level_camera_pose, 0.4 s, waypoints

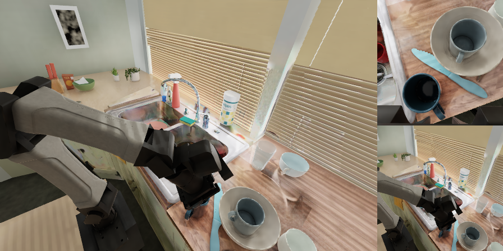R 36 453 238, 49 85 20, 34 2 -94, 35. Camera 611, 3 59 80, 100 -5 0
R509613310549585520534502406035

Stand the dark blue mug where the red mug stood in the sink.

R513618312548586519536501407034
